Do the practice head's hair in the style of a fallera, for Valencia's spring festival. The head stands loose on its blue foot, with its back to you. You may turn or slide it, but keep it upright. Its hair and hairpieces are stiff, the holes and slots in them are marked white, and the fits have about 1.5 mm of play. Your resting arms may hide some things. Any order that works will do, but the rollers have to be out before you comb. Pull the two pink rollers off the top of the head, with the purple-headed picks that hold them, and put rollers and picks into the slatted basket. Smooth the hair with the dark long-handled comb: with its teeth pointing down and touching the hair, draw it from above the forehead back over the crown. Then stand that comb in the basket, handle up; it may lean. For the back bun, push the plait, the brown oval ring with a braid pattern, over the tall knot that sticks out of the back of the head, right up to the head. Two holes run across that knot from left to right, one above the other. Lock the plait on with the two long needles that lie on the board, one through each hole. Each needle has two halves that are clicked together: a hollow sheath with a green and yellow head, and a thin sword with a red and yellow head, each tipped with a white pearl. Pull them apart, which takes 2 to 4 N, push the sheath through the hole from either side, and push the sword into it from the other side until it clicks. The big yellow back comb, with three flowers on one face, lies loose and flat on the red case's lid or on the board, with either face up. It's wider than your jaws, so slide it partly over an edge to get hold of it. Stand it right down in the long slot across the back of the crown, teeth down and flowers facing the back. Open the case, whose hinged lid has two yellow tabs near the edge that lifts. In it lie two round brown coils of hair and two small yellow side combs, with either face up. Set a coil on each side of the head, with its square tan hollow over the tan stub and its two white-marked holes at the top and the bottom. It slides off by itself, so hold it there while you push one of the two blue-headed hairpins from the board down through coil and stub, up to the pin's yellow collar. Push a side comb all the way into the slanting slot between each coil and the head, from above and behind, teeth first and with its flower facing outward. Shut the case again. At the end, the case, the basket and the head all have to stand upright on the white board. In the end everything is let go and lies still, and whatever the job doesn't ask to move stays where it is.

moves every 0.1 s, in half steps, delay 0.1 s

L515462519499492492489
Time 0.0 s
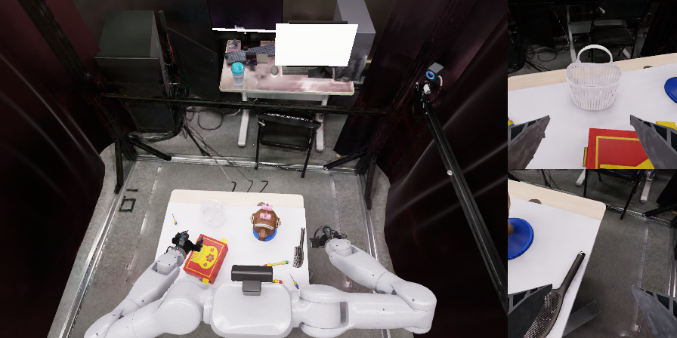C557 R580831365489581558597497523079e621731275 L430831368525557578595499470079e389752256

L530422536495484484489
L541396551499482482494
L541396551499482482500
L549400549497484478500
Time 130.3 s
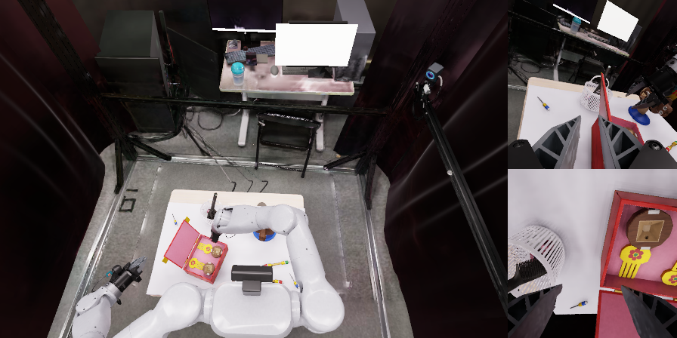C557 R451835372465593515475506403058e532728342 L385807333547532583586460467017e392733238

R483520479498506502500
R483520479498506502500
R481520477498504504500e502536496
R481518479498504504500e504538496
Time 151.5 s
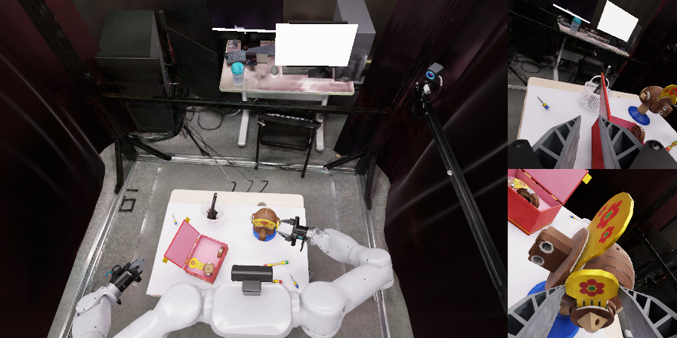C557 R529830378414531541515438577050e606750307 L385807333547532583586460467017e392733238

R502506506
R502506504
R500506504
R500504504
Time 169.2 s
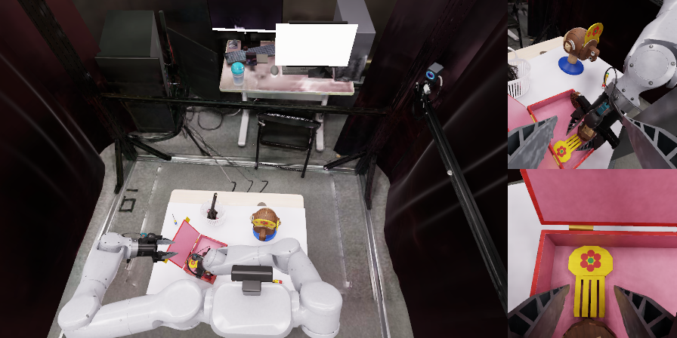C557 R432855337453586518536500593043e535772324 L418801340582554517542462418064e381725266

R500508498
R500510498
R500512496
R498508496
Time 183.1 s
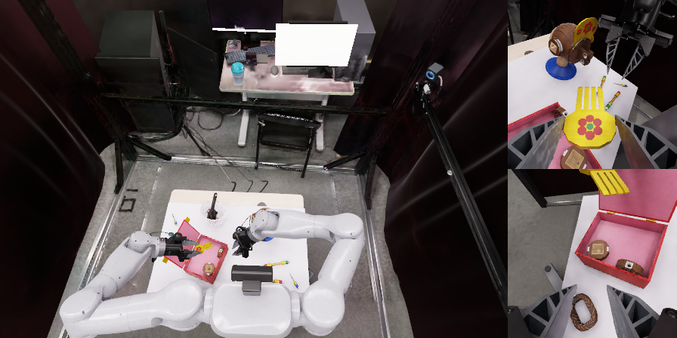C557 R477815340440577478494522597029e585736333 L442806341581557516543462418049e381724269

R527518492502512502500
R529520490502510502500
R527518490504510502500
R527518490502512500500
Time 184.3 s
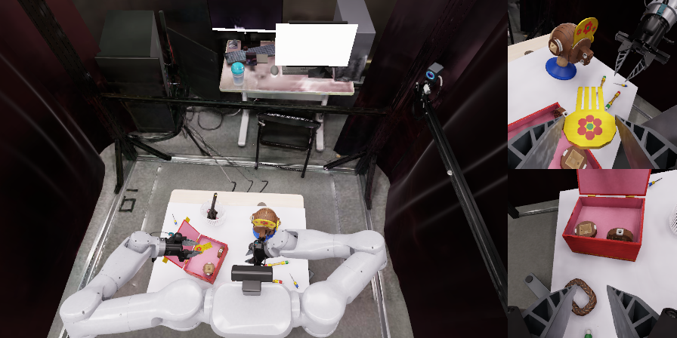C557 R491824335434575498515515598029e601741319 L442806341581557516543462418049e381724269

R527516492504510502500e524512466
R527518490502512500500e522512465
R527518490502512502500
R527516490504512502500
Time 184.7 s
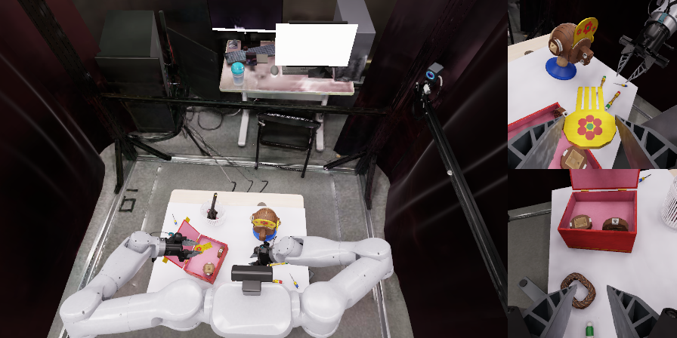C557 R496827334433574505522513597029e606742313 L442806341581557516543462418049e381724269

R529518490502512500500
R527516488502510502500
R527518490504510502500
R527518490502512500500
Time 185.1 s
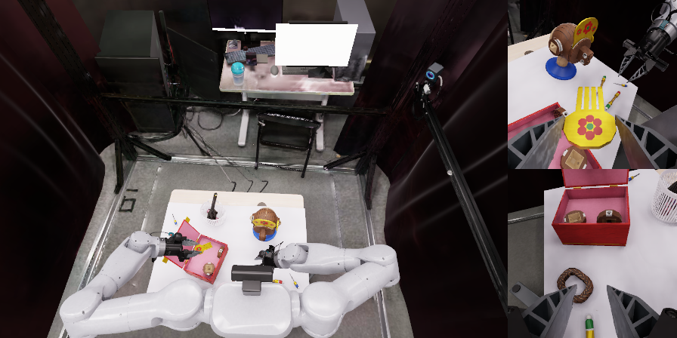C557 R501830332432573512529511595029e609743307 L442806341581557516543462418049e381724269

R525518488502512500500
R525516488502510502500
R527518488502510502500
R529518490504512500500
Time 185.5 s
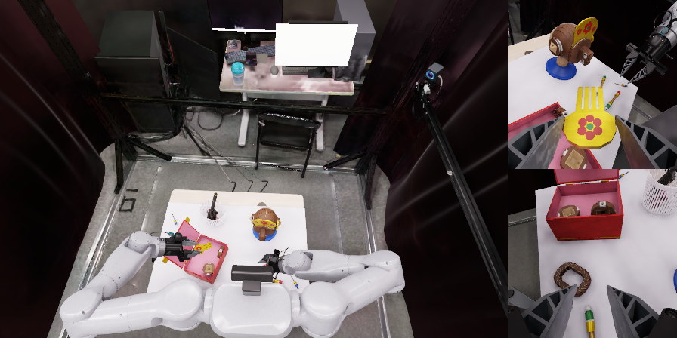C557 R505833330432571518535510593029e611743303 L442806341581557516543462418049e381724269

R529518488502512500500
R527518488502510502500
R527518490502510500500
R529520490502512500500
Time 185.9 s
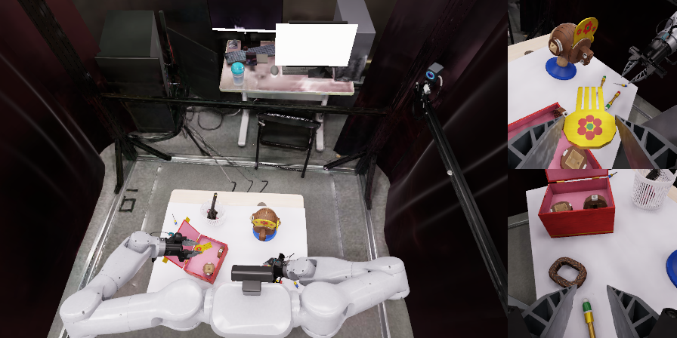C557 R510836329433570525542508590029e613743298 L442806341581557516543462418049e381724269

R527516490504512502500
R529520488502510500500
R529520488502510500500
R529518490502512500500
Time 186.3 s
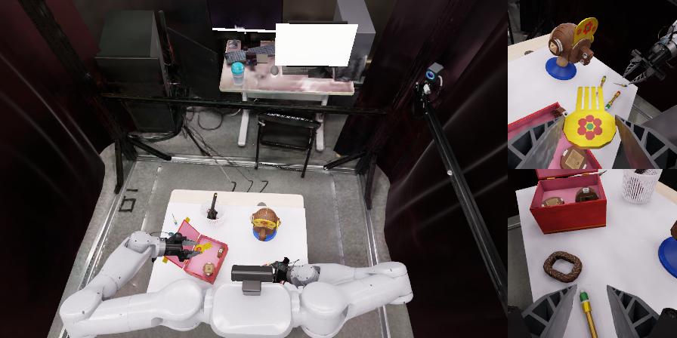C557 R515839327434568532549506587029e615743294 L442806341581557516543462418049e381724269

R529520488502512500500
R527518488504510500500
R529520488502510500500
R529520488502510500500
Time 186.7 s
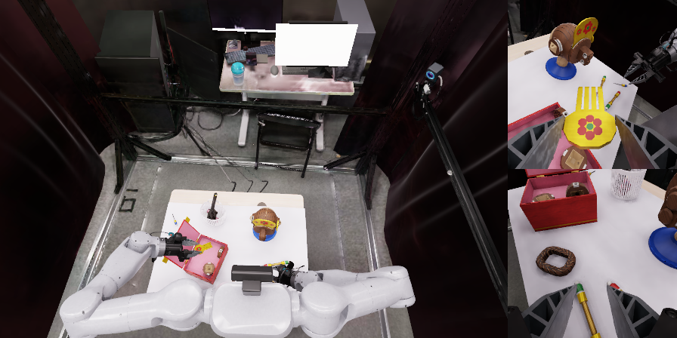C557 R519842326436567538555505583029e616744292 L442806341581557516543462418049e381724269

R529518488502510500500
R529518488502510500500
R529520488504512500500
R529520488502512500500
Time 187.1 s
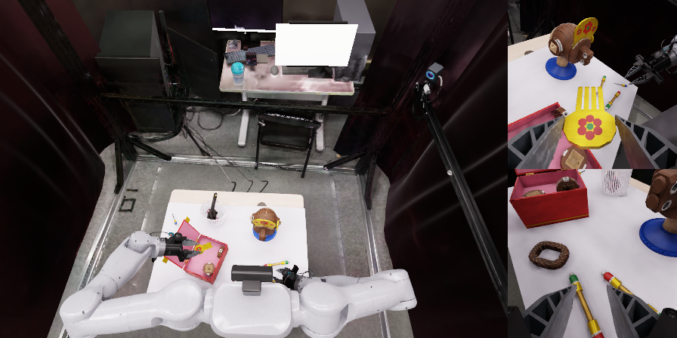C557 R525845324439565545561503579029e616744289 L442806341581557516543462418049e381724269

R525518486502510500500
R525516488502510502500
R527520486502510502500
R527520488502510500500
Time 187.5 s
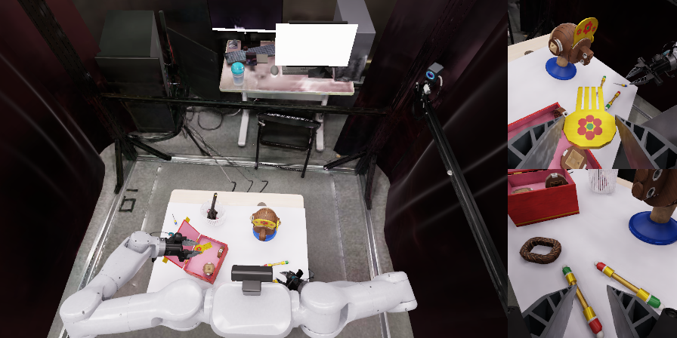C557 R529848323441563551567503574029e616746288 L442806341581557516543462418049e381724269

R525518486502508500500
R525518486504510500500
R527518486504510500500
R521518485502508502500
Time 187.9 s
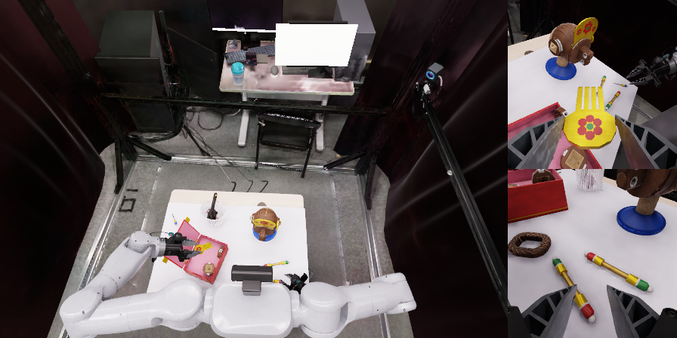C557 R535851321445561558573501568029e615748287 L442806341581557516543462418049e381724269

R523518487502510502500
R525518486502510500500
R525518484502510500500
R523518485502510502500
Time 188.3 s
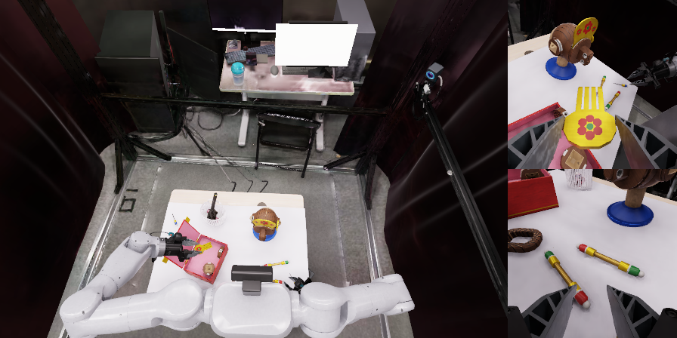C557 R540854319449559562578501563029e615750286 L442806341581557516543462418049e381724269

R523518485502508502500
R523516487502508500500
R521516487502508500500
R513510491
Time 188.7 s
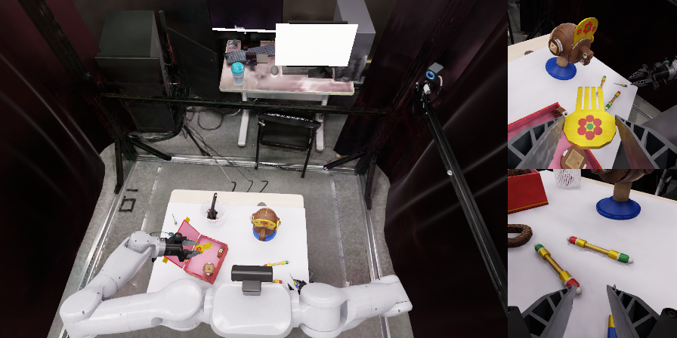C557 R544857317452557567582501558029e614753286 L442806341581557516543462418049e381724269

R513510491502504500500
R514510493502506500500
R513512491502506500500
R512508495502506502500
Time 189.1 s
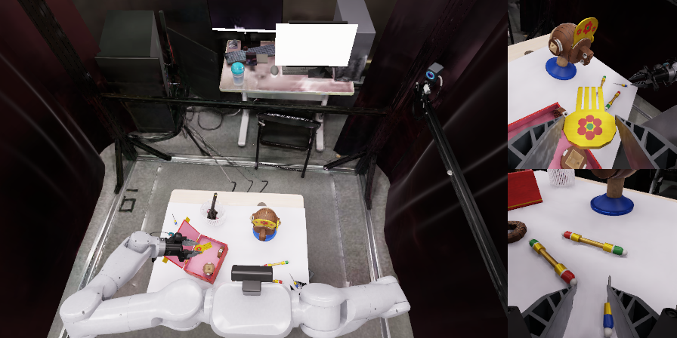C557 R547859316455556569584500554029e613755285 L442806341581557516543462418049e381724269

R511508493502506502500e499508484
R512508495e499508484
R513508491500504500500
R513506493
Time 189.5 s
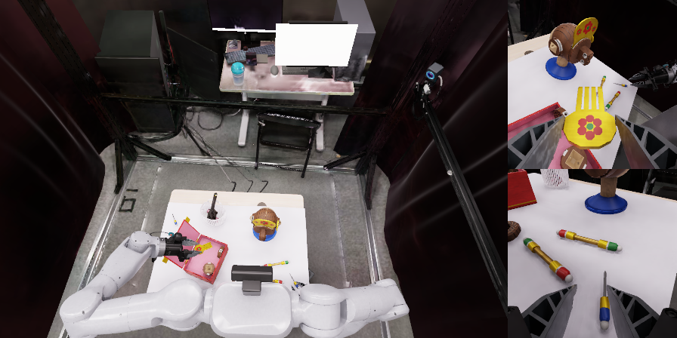C557 R549860315457555572586501551029e612757283 L442806341581557516543462418049e381724269

R510506495502504500500
R508506497
R506506494500504500500
R508504497
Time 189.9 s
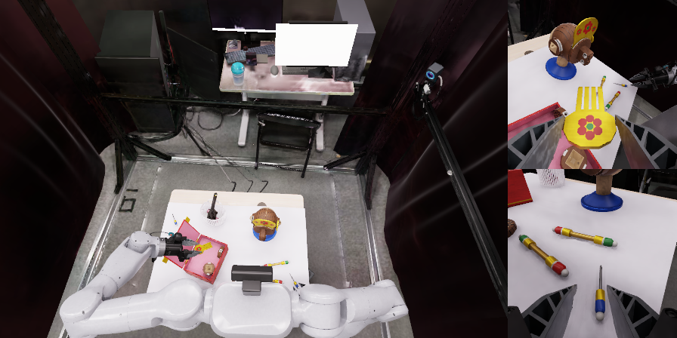C557 R551861315458554573587500549029e612758283 L442806341581557516543462418049e381724269

R508504497502504500500
R508506497
R506506494500502502500e499506484
R508504495500504502500e501504482
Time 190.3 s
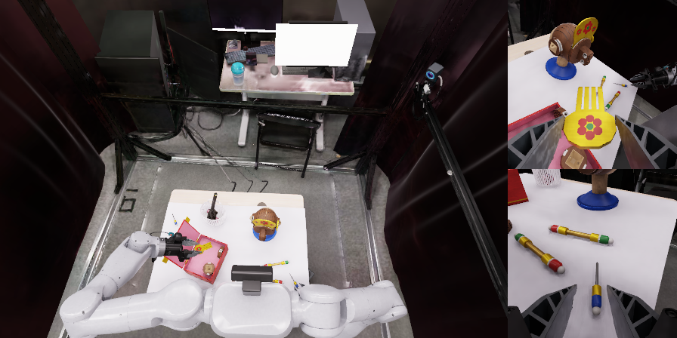C557 R552862315459553574588501548029e611759282 L442806341581557516543462418049e381724269

R513506493
R511506493500504498500
R506504498
hold
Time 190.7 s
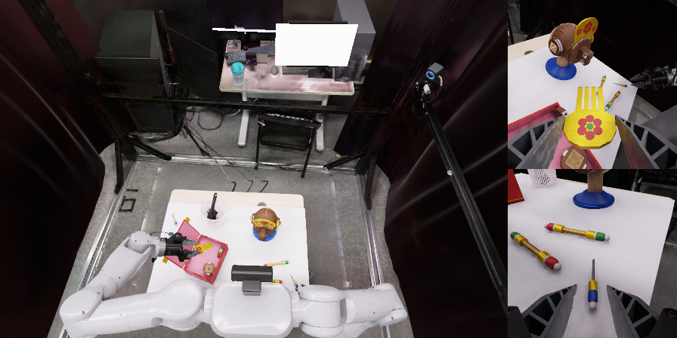C557 R554863314462553575589500545029e611760280 L442806341581557516543462418049e381724269

hold
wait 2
L499486514492486501490
L496472528486472501490
L500464536486468501490
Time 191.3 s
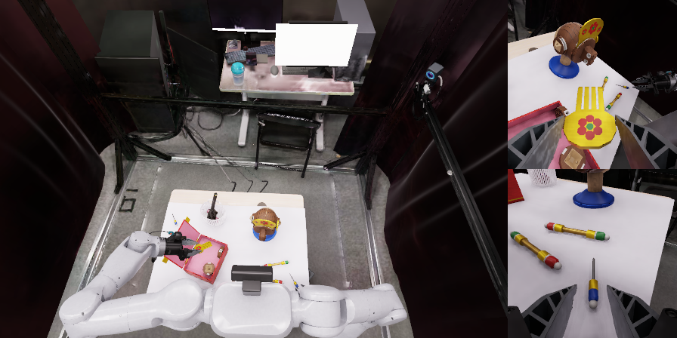C557 R554863313462553576589500545029e611760280 L442805343579558518549459423049e381724268

L502468534484468503490
L510470533482470501490
L514472533482470499490
L522480534482470499490
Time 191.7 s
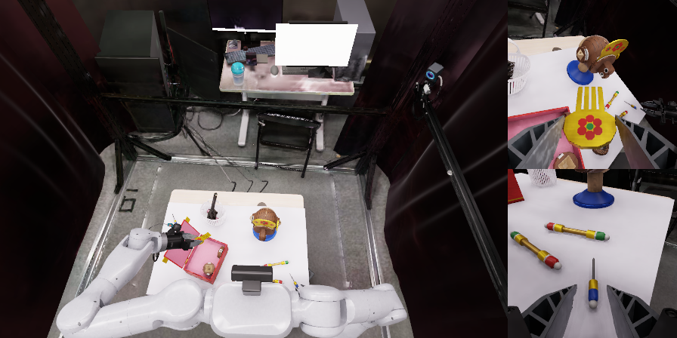C557 R554863313462553576589500545029e611760280 L442799350573563528565450444049e381724265

L528486532482472497490
L540494531480474495490
L546500531480472493490
L554506528480474493490
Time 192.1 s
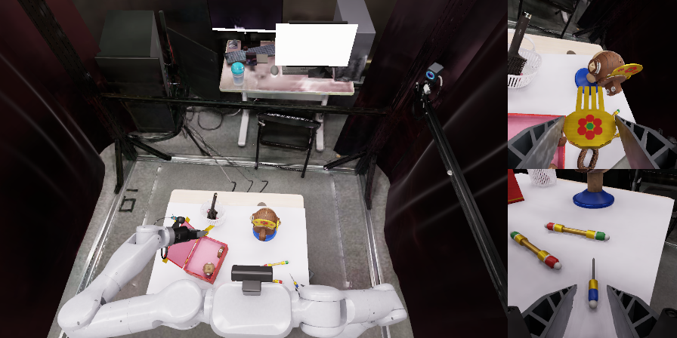C557 R554863313462553576589500545029e611760280 L448797358567565535574441468049e381725268

L556512526479474491490
L559514522479476489490
L557518520477476490490
L555520516477476490490
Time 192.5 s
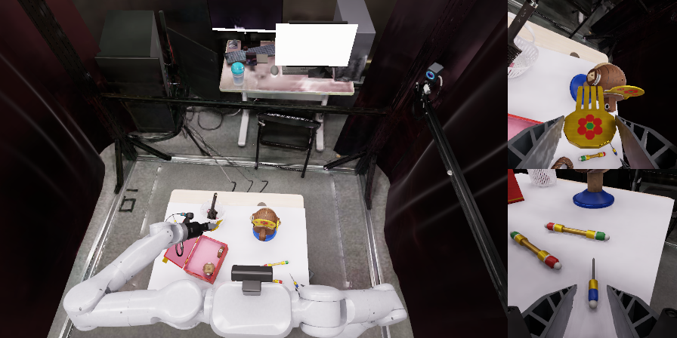C557 R554863313462553576589500545029e611760280 L458799364564566539574433494049e380726277

L555522514479476489490
L553526512477476486490
L553526510477476486490
L549528509477476486490
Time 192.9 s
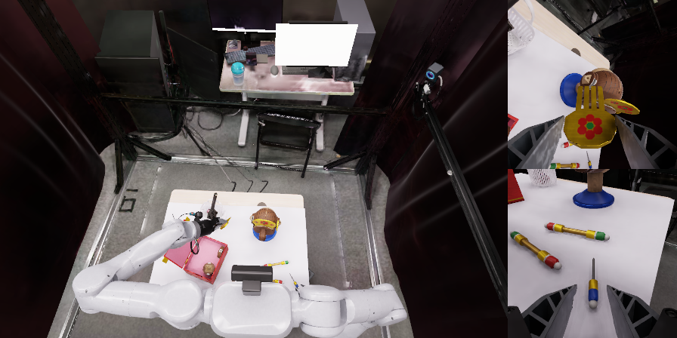C557 R554863313462553576589500545029e611760280 L469803368562567541566427519049e381728288

L550530505477476486490
L548532505477476486490e515528543
L548530505477476486490e515534541
L548528507477476486490
